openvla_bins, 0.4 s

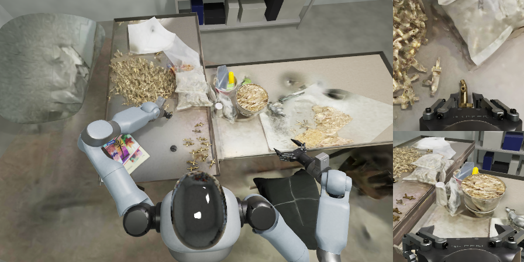R 436 65 1001, -36 -46 81, 89 -43 15, 103. L -180 -110 1341, 23 0 97, 85 48 -20, 24. Camera 1219, -1 -37 -93

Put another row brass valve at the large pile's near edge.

128 128 128 128 128 128 255 128 127 128 128 127 128 74
